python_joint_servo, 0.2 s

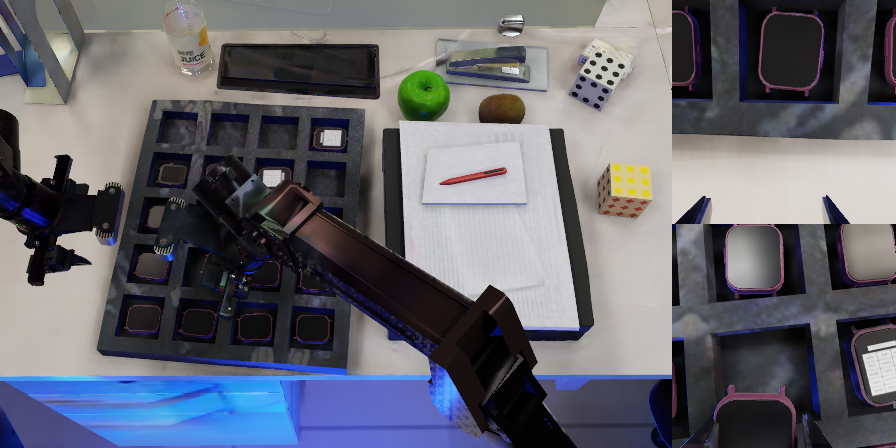R joints 48 141 127 -48 -11 -29, 365 156 61, 14 45 -88, 98 -19 5, 38. L joints 13 118 95 -66 18 108, 396 335 71, 4 -30 -95, -99 7 -7, 50. Camera 1 0 914, 45 0 -90, 0 -100 -1
right.servo_j([0.840, 2.457, 2.211, -0.846, -0.184, -0.499])
right.gripper.move(0.038)
left.servo_j([0.227, 2.054, 1.663, -1.157, 0.322, 1.877])
left.gripper.move(0.050)

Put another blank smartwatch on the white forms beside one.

right.servo_j([0.831, 2.293, 1.954, -0.716, -0.120, -0.350])
right.gripper.move(0.028)
left.servo_j([0.154, 1.993, 1.575, -1.091, 0.313, 1.796])
left.gripper.move(0.051)
